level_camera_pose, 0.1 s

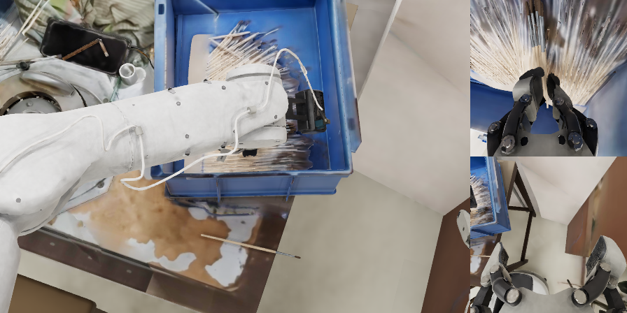R 346 718 173, 16 60 78, 98 -1 -19, 120. L 20 936 380, -2 97 24, 9 24 -97, 3. Camera 1008, 0 94 34, 100 0 0
R587679293516560578598499481120 L505734345498597524509524403003

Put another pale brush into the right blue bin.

L505734345498597524509524403000
